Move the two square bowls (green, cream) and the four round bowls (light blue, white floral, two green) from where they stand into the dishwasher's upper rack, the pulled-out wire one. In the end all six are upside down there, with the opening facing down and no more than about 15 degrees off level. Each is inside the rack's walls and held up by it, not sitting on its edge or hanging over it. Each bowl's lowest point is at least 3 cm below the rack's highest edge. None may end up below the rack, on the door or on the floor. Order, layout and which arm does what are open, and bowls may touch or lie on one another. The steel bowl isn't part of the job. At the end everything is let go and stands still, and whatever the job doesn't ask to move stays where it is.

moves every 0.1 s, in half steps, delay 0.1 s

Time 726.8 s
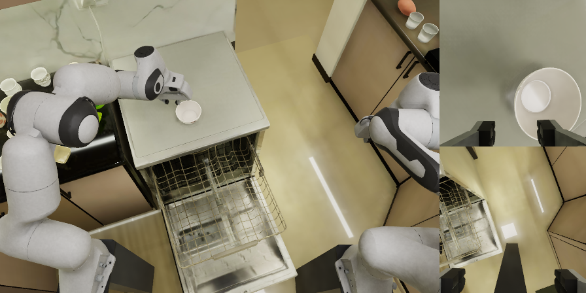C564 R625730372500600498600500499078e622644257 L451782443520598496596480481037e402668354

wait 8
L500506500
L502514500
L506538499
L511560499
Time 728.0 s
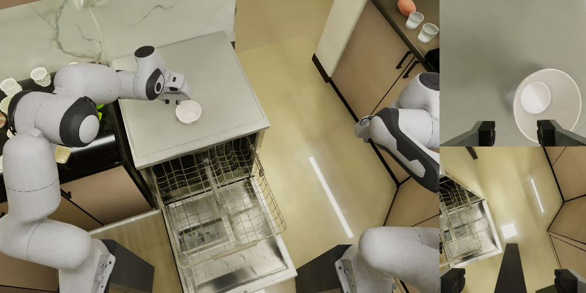C564 R625730372500600498600500499078e622644257 L451784442520598496596480481037e403670355

L516578500
L518590502
L517576506502500499494
L512560509502500499494
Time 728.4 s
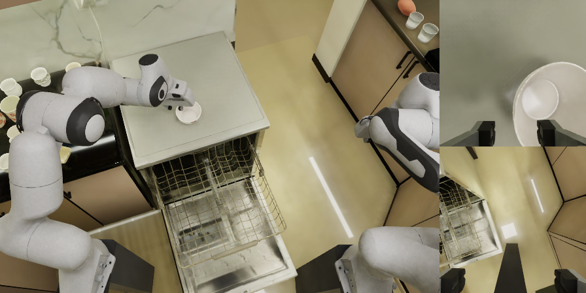C564 R625730372500600498600500499078e622644257 L453794441520598495596480481035e404673358

L507534512502500499487
L505514512502498499487
L503504511502498499487
L502500509502498500494
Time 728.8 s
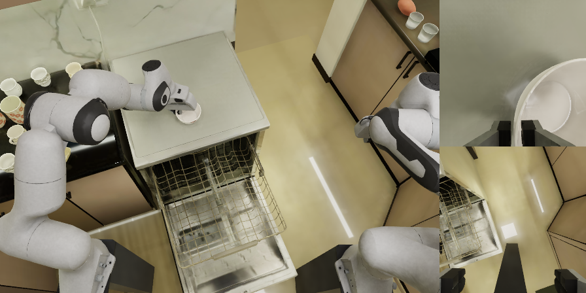C564 R625730372500600498600500499078e622644257 L454799442520598495596479481010e405677360

R498502500 L501502506502500500494
R496502499 L501502504502500500495
R475512500499500512500 L500504502500500500495
R455522499499500522500 L500506502
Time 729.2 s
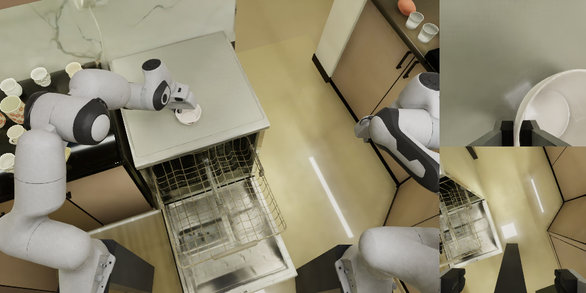C564 R625730372499600498600501499078e623644258 L454798442520598496596479481005e405677360

R416544500500500543500 L500494502500500500504
R387564499498498557500 L500482502
R369580498499496570500 L500442500
R360588498498496574500 L500402498498498500500
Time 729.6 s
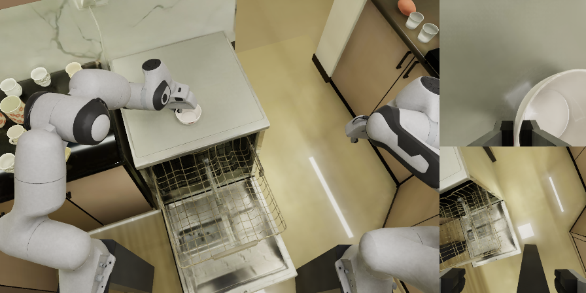C564 R609735372474597499597526499078e627643261 L454798443521598496596479481005e405676359

R358592500498498576500 L503376478492486492500
R358592500498498576500 L505364456483474485500
R360592500498498574500 L510386418465454473500
R363594503499498572500 L511416387451438465500
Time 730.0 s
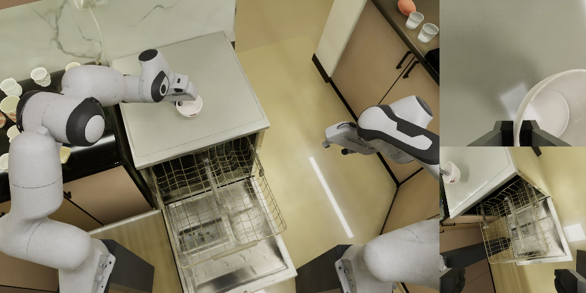C564 R583746370431573497573569499078e632640278 L458781440531595493595468497005e402669354

R364596508499500570500 L513442365437422462500
R365598512500500568500 L513456355427416461500
R363596520500498568500 L514458351421412462500
R361598528502498568500 L517454350415410462500
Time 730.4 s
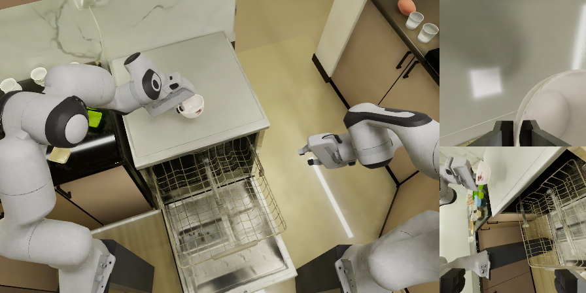C564 R564755367411545497545589497078e625640298 L462778426554582482579457543005e397662350

R361602530504500569500 L516452352410412465500
R359610529503500571500 L516450352405414466500
R356614522503500571500 L516448353401420465500
R354618517503500573500 L515448355400422463500
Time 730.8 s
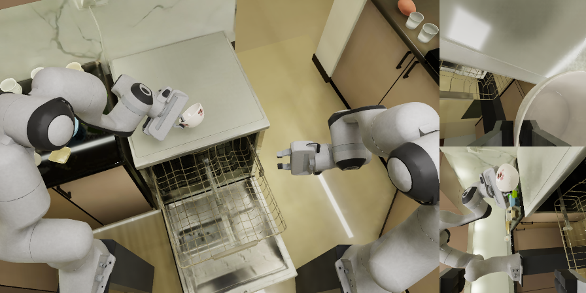C564 R543764369400508497508600498078e604650324 L467774407579559480540475588005e393657345

R354616515502502575500 L515448357399428461500
R356612518502504577500 L515450357399432457500
R351604519501504581500 L514450359399438450500
R347594518500506582500 L512452361400444446500
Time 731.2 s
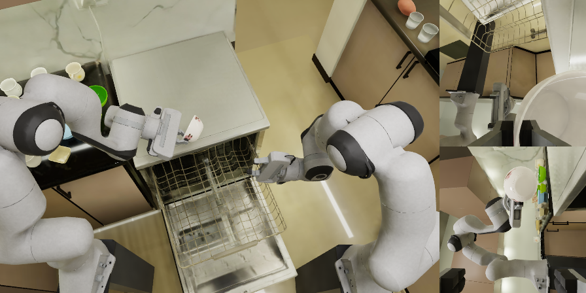C564 R521776369404472496472596498078e585675345 L472769389595530491503520598005e390654341

R347578518501506581500 L511452365406452440500
R349564518500506576500 L510454369411458437500
R378546519501506562500 L505458388426470441500
R406532520500508549500 L505466406440478444500
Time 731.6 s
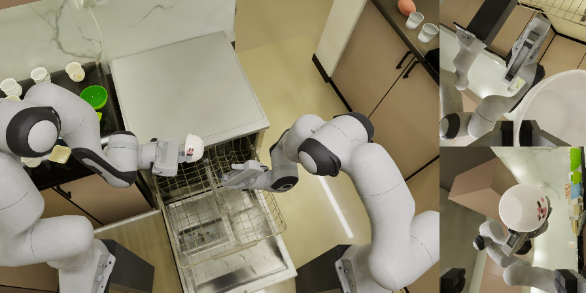C564 R497783368420441497441580497078e577701354 L475764371600499508494561579005e388654341

R448522520501508531500 L501474438459486459500
R475516517502506519500 L499482463472490470500
R493510513501506513500 L497484481482494481500
R500506510500504508500 L495484488489498487500
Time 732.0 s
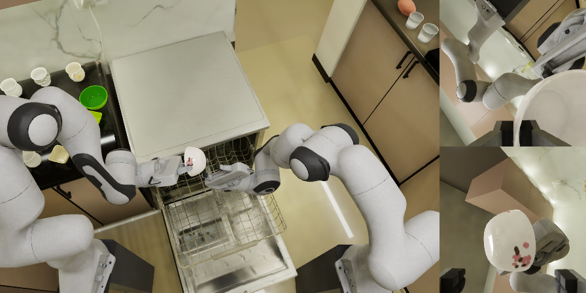C564 R490785370427432498432574498078e574714355 L476763364598487514500573568005e387656345

R501506504501504506500 L497482489492498490500
R503506503499504506500 L497482489494500490500
R504506501499504506500 L497482487494500490500
R504508501499504506500 L497482487494500492500
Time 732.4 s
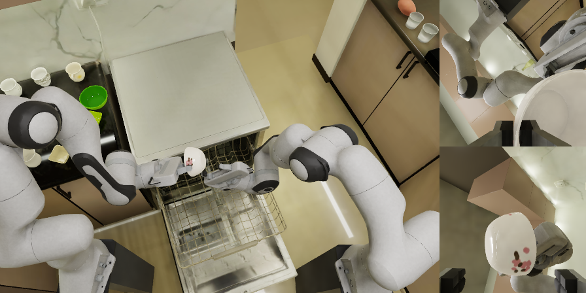C564 R490785371428431498431572498078e574715355 L476762364598485515501574567005e386657346

R502506500 L497486489496500493500
L496492491
L497496495
R498496501
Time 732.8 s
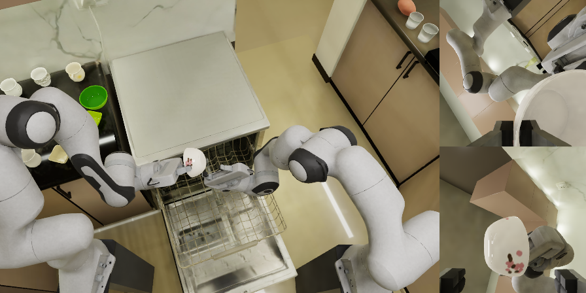C564 R491787370429430499430571499078e574717355 L475761363597482516503576565005e385657346

R500496502
hold
hold
hold
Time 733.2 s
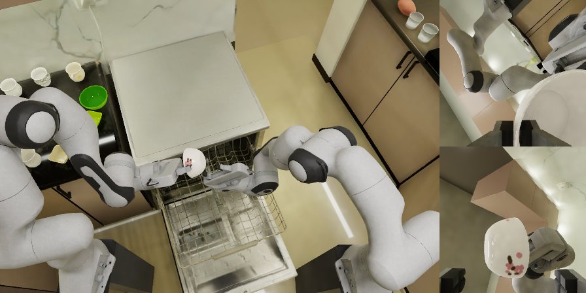C564 R491786371429429499429571499078e574717355 L475761363597482516503576565005e385657346

hold
R500490502499498494500
R497480503501496488500
R483466504499496487500
R468452503499494485500
R455444499499494487500
R448440495497496489500
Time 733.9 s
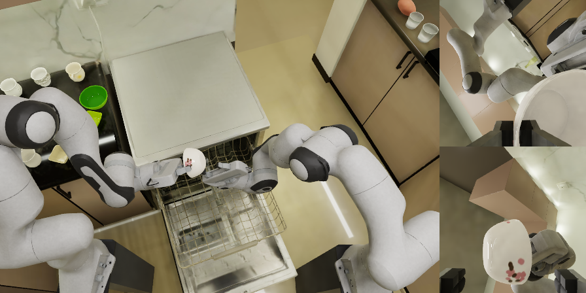C564 R487782372428431498431572501078e574713355 L475761363597482516503576565005e385657346

R456450493496496491500
R465464491494496490500
R481480493494496490500
R491492494494496490500
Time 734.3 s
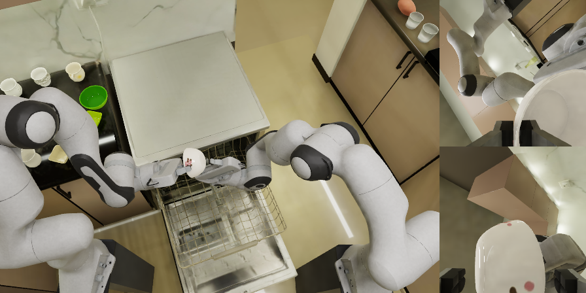C564 R481775372428431498431572501078e574709354 L475761363597482516503576565005e385657346

R497498495496496491500
R497498495496494491500
R497496495496496491500
R499494498498496493500
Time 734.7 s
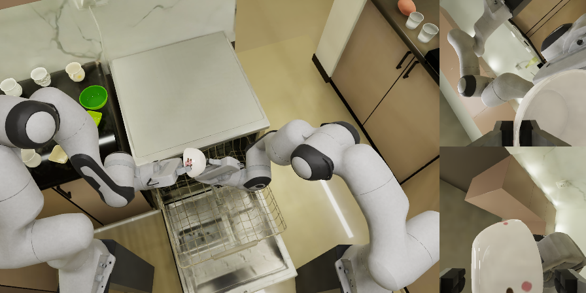C564 R481776372426433499433574499078e574707353 L475760363597482516503575566005e385657346

R499494498
hold
hold
R500504500
